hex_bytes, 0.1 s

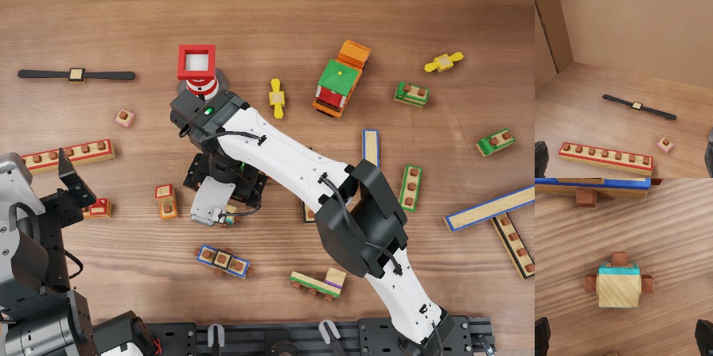R -70 811 230, -8 97 -24, -95 0 31, 88. L -319 579 202, -37 25 89, 92 0 38, 94. Camera 885, 1 95 31, 100 -1 0

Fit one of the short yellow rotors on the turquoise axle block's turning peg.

7FA8078857EA7F580D11C800800800800800800000
